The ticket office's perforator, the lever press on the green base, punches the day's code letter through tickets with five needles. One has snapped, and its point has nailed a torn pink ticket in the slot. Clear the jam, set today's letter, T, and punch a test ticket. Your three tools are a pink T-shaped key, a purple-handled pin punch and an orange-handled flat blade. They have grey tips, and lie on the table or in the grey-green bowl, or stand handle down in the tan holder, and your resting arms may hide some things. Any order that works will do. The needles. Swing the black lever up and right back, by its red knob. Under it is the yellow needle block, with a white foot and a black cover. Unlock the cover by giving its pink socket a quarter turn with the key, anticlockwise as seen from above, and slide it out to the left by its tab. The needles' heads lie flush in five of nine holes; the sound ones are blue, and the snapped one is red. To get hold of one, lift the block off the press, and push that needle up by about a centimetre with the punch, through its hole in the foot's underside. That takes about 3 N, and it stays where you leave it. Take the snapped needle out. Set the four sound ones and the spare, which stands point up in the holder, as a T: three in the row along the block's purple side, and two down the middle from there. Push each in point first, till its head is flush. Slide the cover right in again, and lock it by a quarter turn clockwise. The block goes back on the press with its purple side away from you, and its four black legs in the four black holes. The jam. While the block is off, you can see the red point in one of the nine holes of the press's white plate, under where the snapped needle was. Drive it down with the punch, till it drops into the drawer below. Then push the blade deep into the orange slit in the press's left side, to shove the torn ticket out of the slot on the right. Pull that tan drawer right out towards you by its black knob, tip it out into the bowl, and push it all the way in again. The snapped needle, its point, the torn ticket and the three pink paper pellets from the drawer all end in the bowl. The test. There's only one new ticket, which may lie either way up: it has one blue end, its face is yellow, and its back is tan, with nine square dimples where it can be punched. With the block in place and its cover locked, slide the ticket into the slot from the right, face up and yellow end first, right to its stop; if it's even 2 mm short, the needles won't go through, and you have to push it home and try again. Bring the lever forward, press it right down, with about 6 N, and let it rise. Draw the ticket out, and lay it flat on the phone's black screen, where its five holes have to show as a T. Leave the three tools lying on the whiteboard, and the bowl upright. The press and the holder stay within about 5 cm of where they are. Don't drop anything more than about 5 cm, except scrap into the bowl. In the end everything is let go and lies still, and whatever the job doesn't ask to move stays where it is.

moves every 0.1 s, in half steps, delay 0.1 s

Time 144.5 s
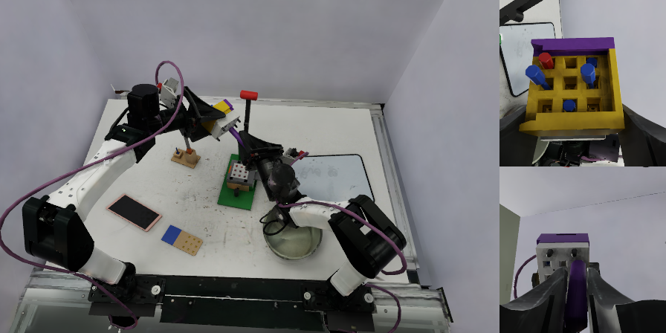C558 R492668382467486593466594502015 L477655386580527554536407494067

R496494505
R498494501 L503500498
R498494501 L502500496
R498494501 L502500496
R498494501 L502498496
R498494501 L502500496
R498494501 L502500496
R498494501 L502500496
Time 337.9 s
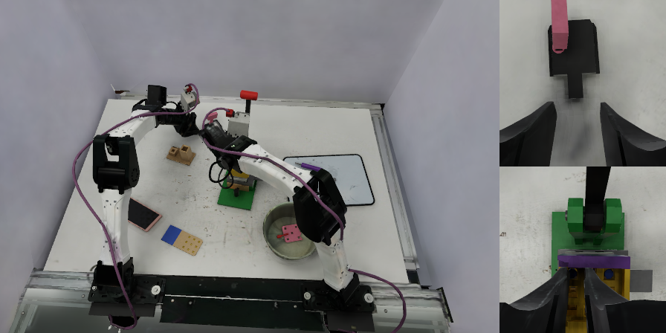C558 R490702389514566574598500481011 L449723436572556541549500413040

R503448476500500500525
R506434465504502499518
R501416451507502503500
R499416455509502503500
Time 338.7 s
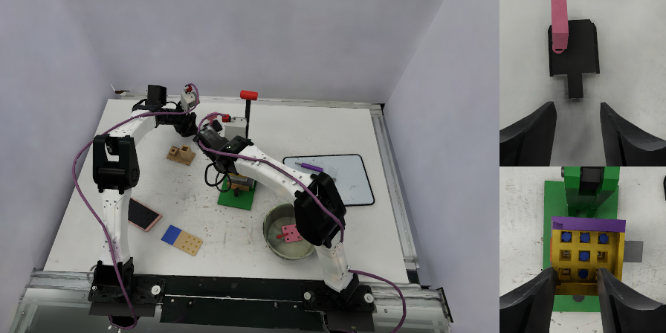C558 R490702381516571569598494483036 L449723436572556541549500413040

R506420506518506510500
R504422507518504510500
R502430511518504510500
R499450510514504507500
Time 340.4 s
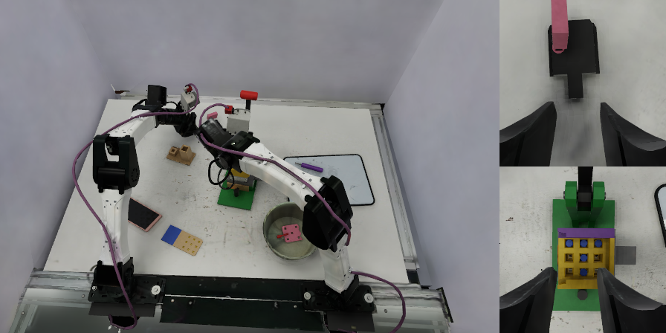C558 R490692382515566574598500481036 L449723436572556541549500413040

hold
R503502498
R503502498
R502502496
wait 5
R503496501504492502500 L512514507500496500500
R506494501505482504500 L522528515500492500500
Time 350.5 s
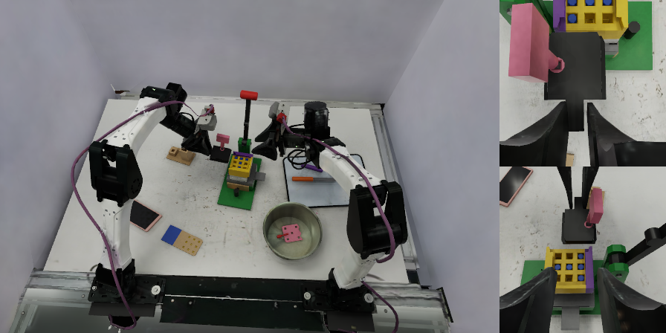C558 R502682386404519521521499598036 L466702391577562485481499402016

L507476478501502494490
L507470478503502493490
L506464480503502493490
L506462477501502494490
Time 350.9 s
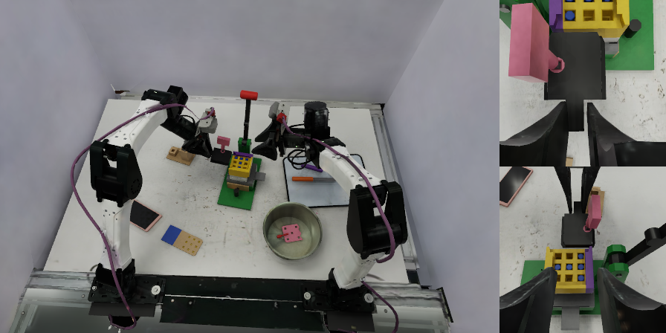C558 R502682386404519521521499598036 L467704391577562485481500402016

L506462477501502494490
L506460477501502494490
L506460477500502493490
L506462480501502494490
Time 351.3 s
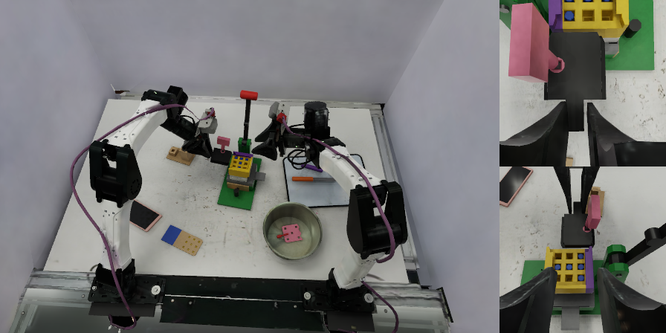C558 R502682386404519521521499598036 L467702390578561486481501402016

L503474483
L501494487
L499508491493500500490
L498514497494500502490
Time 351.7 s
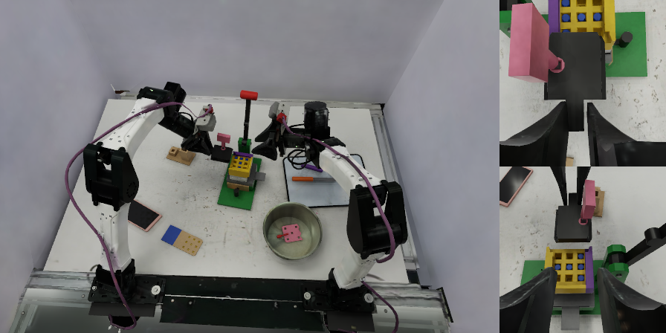C558 R502682386404519521521499598036 L468697389579559486480503402016

L497512499
L499510503
L499510503
L499510506
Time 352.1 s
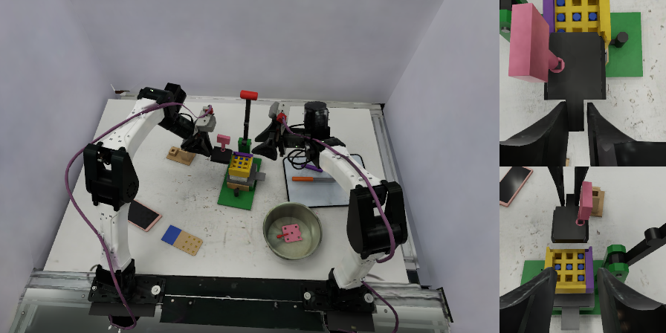C558 R502682386404519521521499598036 L467698388579559485480502402016

L501510504
L501510504
L501510504
L501510504
L499508503
L499504503
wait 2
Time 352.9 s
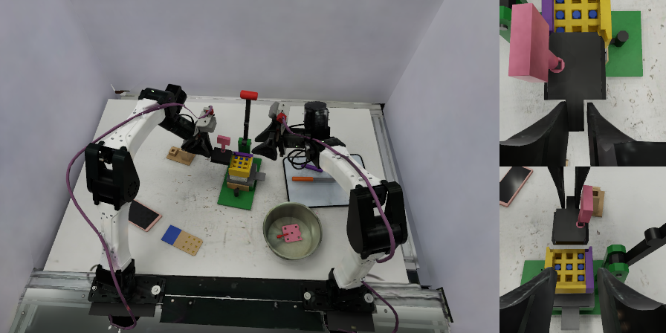C558 R502682386404519521521499598036 L467699388579559484480501402016

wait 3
L502508499
L505518497502496499490
L504526495
L502522496
L503496498
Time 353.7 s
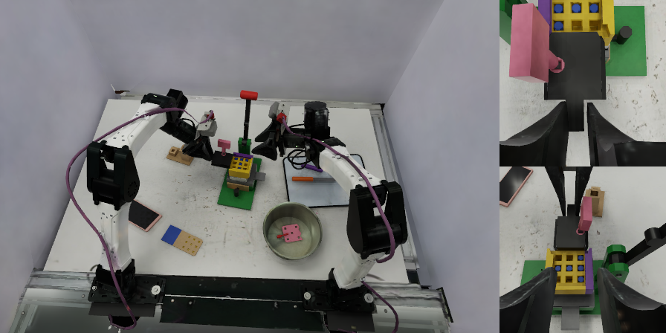C558 R502682386404519521521499598036 L468704388579559484480500402016

L502490499
L502492499
L502494499
L508494497
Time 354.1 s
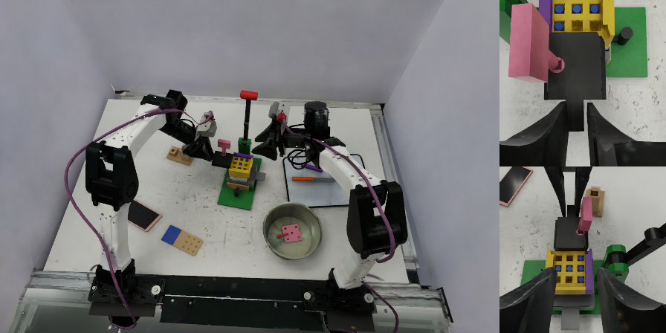C558 R502682386404519521521499598036 L468704388580558485481501402016

L516492495502500499490
L523492495
L529492493
L536492493502502496490
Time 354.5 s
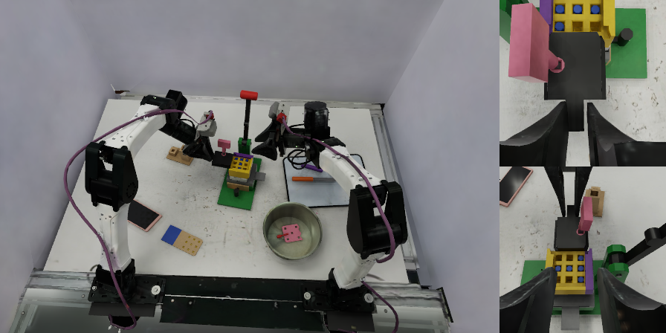C558 R502682386404519521521499598036 L469703388581557486482501402016

L534496490501502497490
L529498493
L526498495503498498490
L521500496502498499490
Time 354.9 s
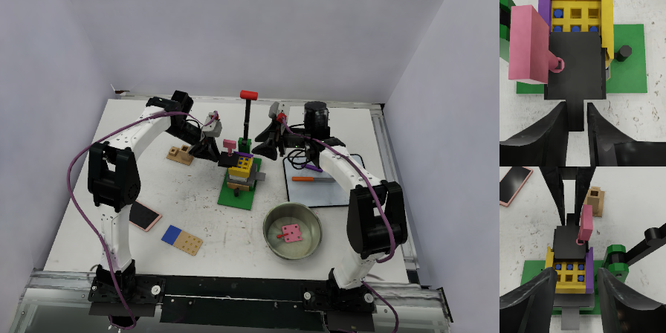C558 R502682386404519521521499598036 L473703387582555484481500402016

L519498497503498498490
L518494498
L513494498
L509494499
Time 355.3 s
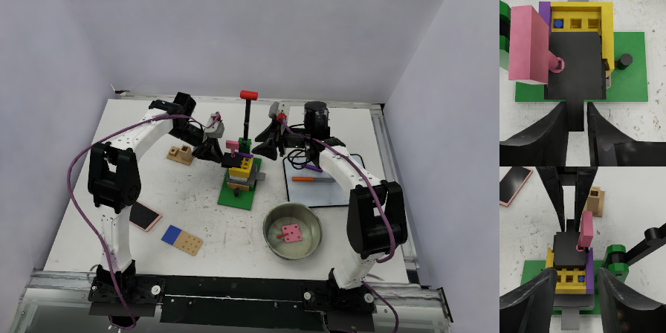C558 R502682386404519521521499598036 L475704386583553484481500402016

L509494499
L509494499
L509494499
L509494499
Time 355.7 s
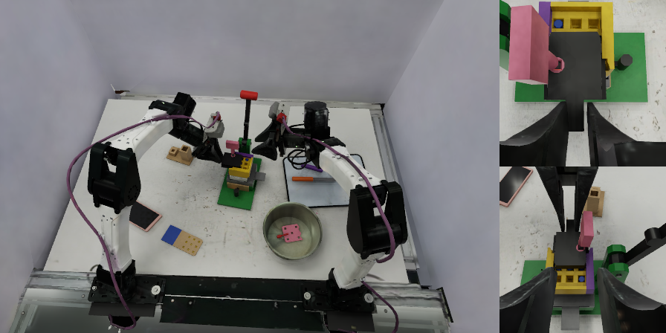C558 R502682386404519521521499598036 L476704386583553484482500402016

L507494500
L507496500
hold
hold
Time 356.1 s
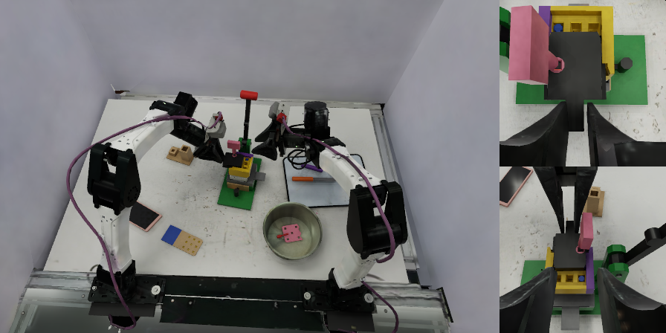C558 R502682386404519521521499598036 L477703386583554485482501402016

hold
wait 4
L509502499501500502514
L518504498501500502509
L521506498501500502508
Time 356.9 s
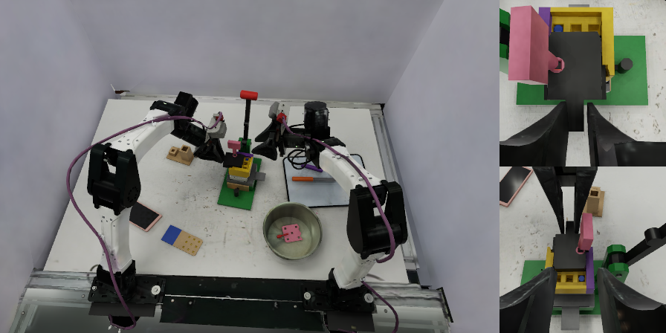C558 R502682386404519521521499598036 L478703386583554485481502402021

L516504495
L508502497492494503500
L505502497491492504500
L502500496491494504500
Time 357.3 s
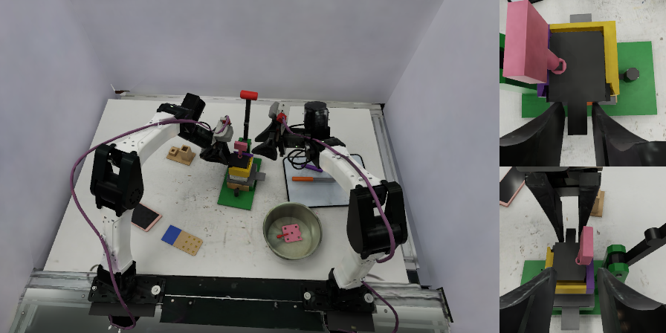C558 R502682386404519521521499598036 L482704386582555486479506402025

L503500493489494502500
L504498492489494502500
L506498494489494502500
L504498492491494501500
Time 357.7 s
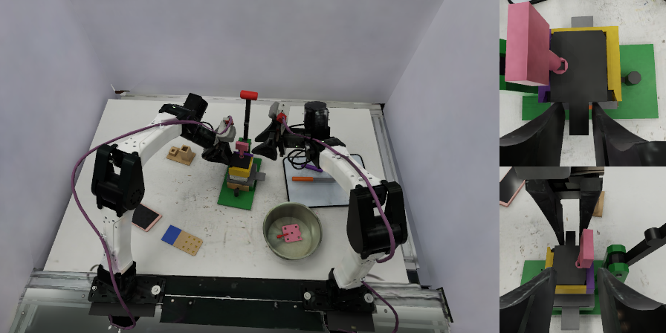C558 R502682386404519521521499598036 L483705386582556486480505402025

L504496492490496499500
L504496492492496498500
L504496492492498498500
L504496492492498498500
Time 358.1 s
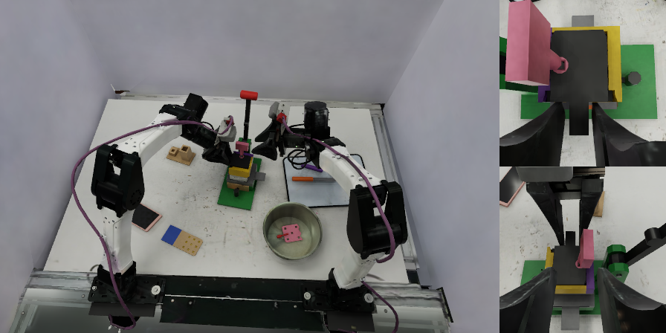C558 R502682386404519521521499598036 L483705386582556487481505402025

L504496492492498498500
L504496492492498498500
L503496493494500499500
L503496493
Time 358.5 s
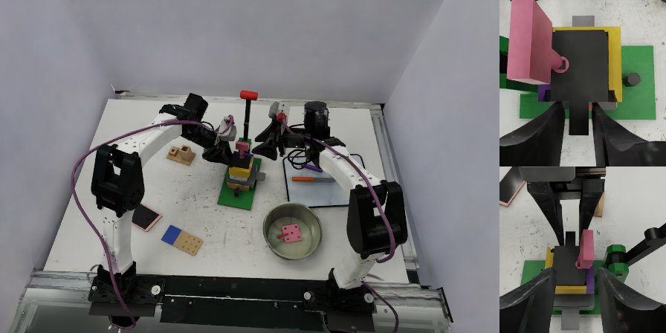C558 R502682386404519521521499598036 L483705386582556487482503402024

L503496493
L503496493
L503496493
L503496493
L502496496
L502496496
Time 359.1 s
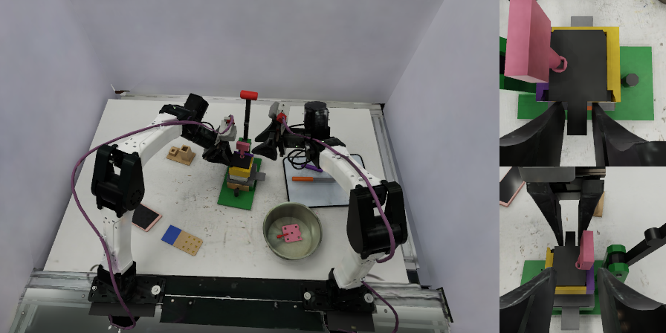C558 R502682386404519521521499598036 L484705385581556486482502402024

L500496500
hold
L498498504
L498498504
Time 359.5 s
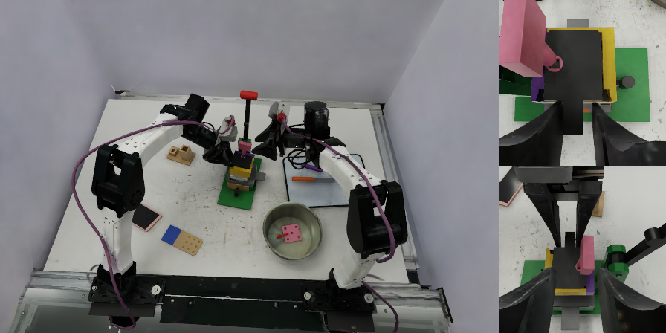C558 R502682386404519521521499598036 L484704384582556485481501402024

L499498506
L499500506
L499500506
L497502507
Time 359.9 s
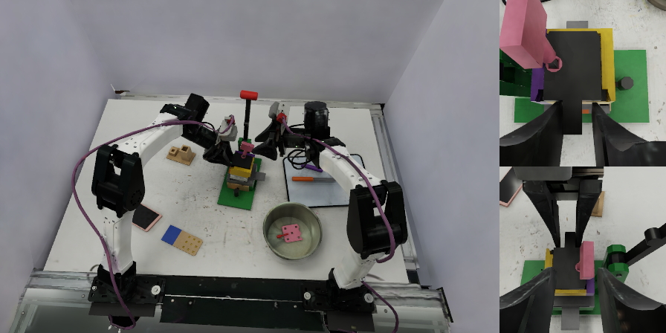C558 R502682386404519521521499598036 L484704384582555485481501402024

L497502507
L497502507
R499506503496500508500 L490502507
R500512507494500516500 L481504508
R500522512488498529500 L483504507
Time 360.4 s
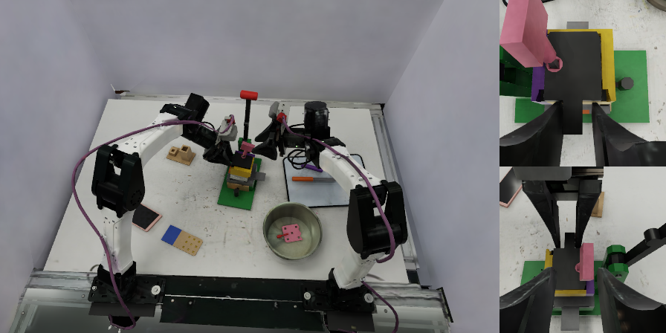C558 R502680387404517522522499598036 L484704384582555485481502402024

R502540513480496539500 L488504503
R500548514478496539500 L489504505500500500516
R494534513483498535500 L491502504500500500516
R480510506493498526500 L491504504500498500512
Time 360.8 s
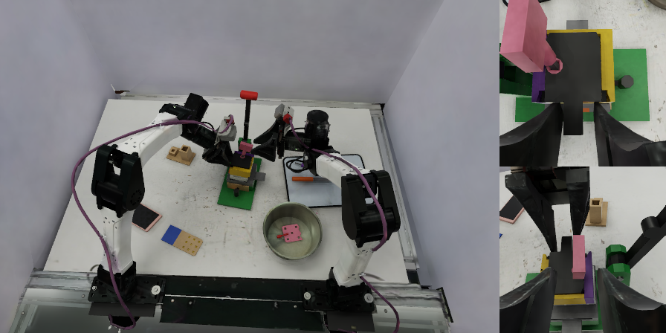C558 R501688389402505520521511597036 L484703384582555485481502402034

R471498503499498517500 L491506501
R466502499499498510500 L489494502
R465512497 L488482500
R473514499 L484474501
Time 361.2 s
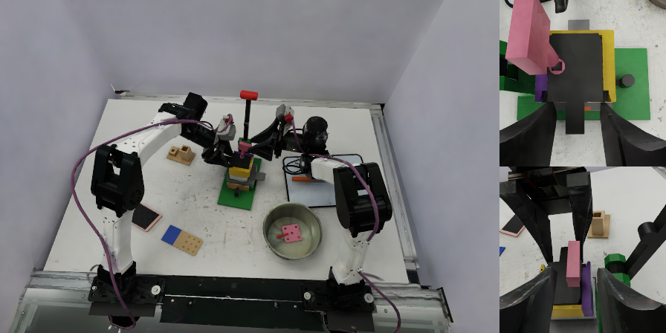C558 R498688390402497518518514597036 L483703384582555485481501402040

R483512504 L481466503
R494508509498506501500 L461466509
R497508509498506501500 L446470509
R497510509498506501500 L445476507
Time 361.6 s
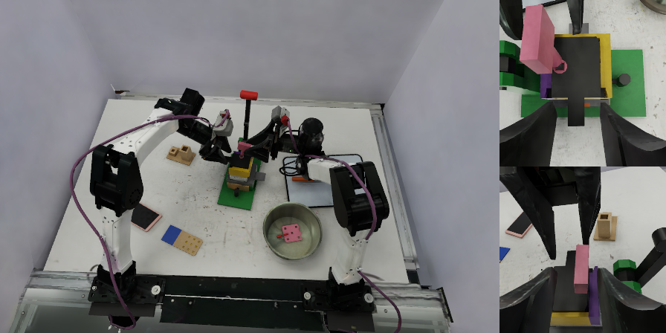C558 R496688389401497517516514598036 L481698385583554485481502402040

R497508509498506501473 L449484502
R496508508498506501473 L458490499
R496508505498504501481 L465492497
R497506502 L468496499
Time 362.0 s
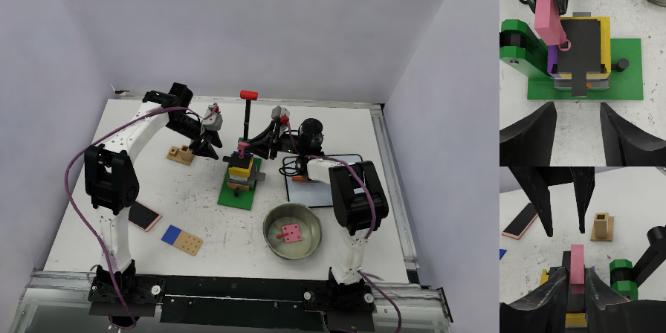C558 R496689390402496519518514597012 L474694387583554486482503402040

R498506501 L469500501
R500506500 L472504501496500505500
R500506500 L473506503496500505500
R500506500 L475510502494500506500
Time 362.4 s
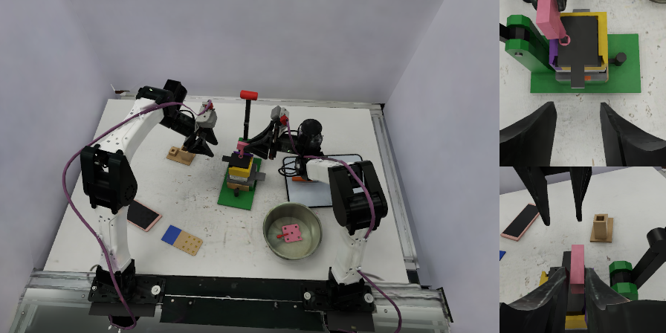C558 R496689390402496519518514597012 L471691387583554486481504402040

R502506499 L477512501494500506500
R502506499 L483514499494500506500
R502506499 L487516499496500505500
R502506499 L490516499496500505500
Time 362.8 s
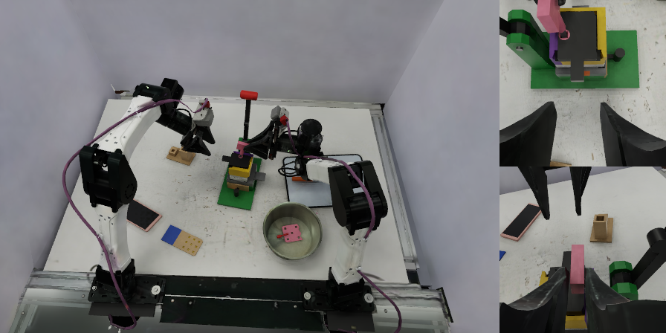C558 R496689390402496519518514597012 L469690387583554486481504402040

R502506499 L491516501496500505500
R502504499 L491518501496498505500
R502504499 L491516504496498505500
R500504500 L492512503
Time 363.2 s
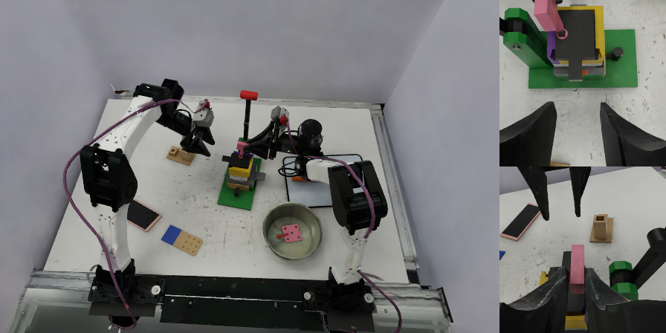C558 R496689390402496519518514597012 L469691387583554485480503402040

R500504500 L494510502
R500504500 L496508501
R500504500 L497506499
R500504500 L497504499
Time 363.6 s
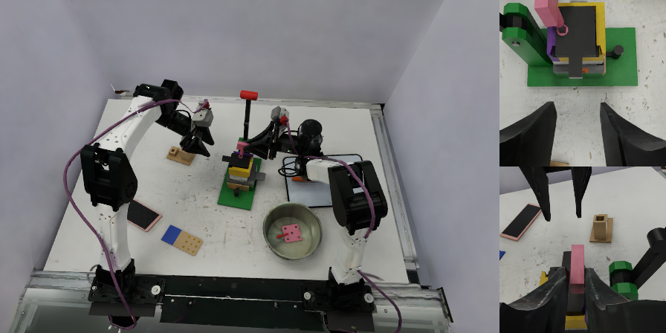C558 R496689390402496519518514597012 L468692387583554485481502402040

R500504500 L497504499
hold
R500504500
hold
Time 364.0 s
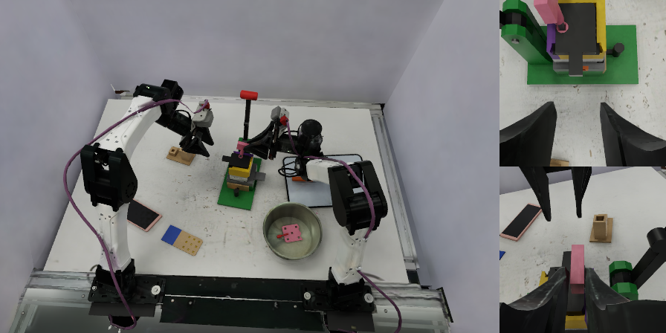C558 R496689390402496519519514597012 L468692387582555485481502402040

hold
hold
hold
hold
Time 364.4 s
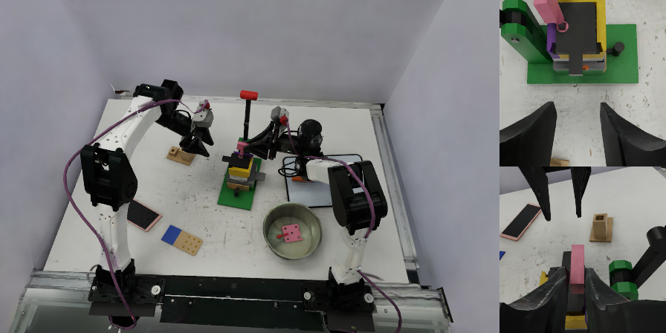C558 R496689391402496520519515597012 L468692387582555485481502402040

R502502496501506497500 L486500507499496498500
R504502495503514493500 L469500515499492498500
R503500493505518489500 L457500521499488498500
R503488491508518490500 L453500524499486498500
R504486492508516490500 L462500518499490498500
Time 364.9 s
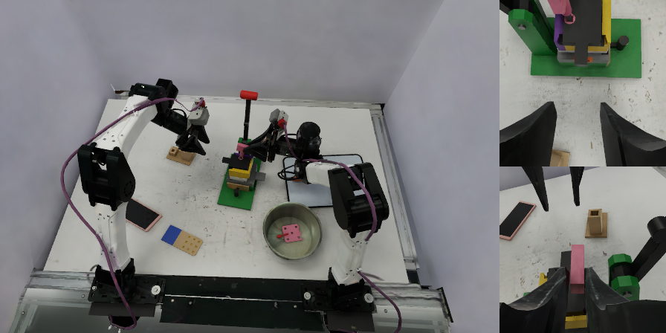C558 R495690390403498526525514596012 L464692390582555489485502401040

R506496494505514489500 L473500513499492498500
R505500497503512491500 L479500509
R507498496504510492500 L481500508499496498500
R507496496504508495500 L487500506
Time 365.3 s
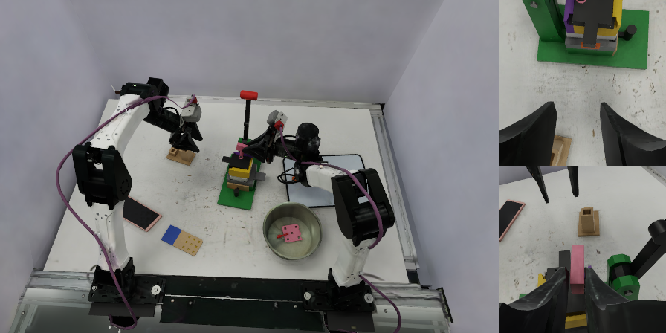C558 R495690389406502533533510594012 L458693392583555493490501400040

R504494495505516489500 L492500505
R503494493506526484500
R500494493507536478500
R500494493506540477500
